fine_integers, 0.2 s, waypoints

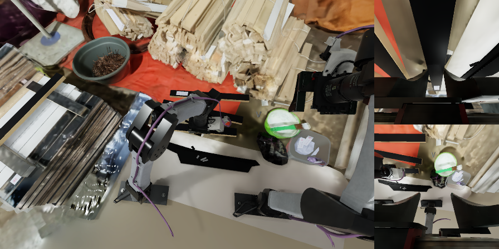R 276 -288 316, 45 -1 -89, -1 -100 0, 87. L 313 61 13, -2 1 -100, -100 3 2, 40. Camera 8 20 749, 40 9 -91, 10 -99 -5
27647,-28840,31578,30541,-191,7226,8700,31253,6113,1312,21827,-22469,-337,4009

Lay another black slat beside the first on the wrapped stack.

27656,-28840,31601,30536,-192,7245,8700,31308,6427,4726,22087,-22389,-157,0
